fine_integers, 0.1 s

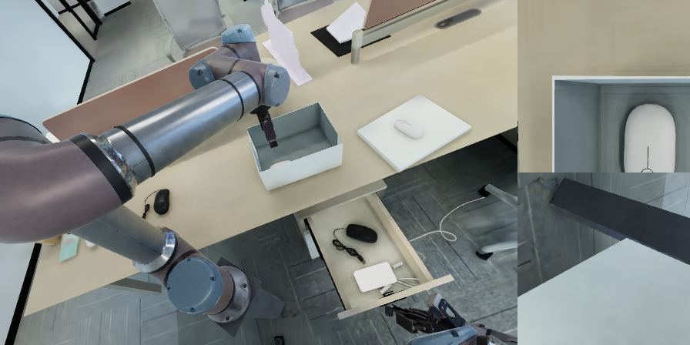R 201 -145 122, -6 82 -57, -48 48 73, 25. L 460 337 445, -18 -18 -97, 70 67 -25, 82. Camera 88 -1 1012, 35 45 -82, 49 -84 -25
20130,-14534,12205,-6969,25401,13473,2536,45986,33742,44484,-11854,-27809,3616,8177

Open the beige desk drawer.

18253,-15878,12300,-6985,25436,13609,5,46006,33740,44502,-11840,-27807,3624,8185
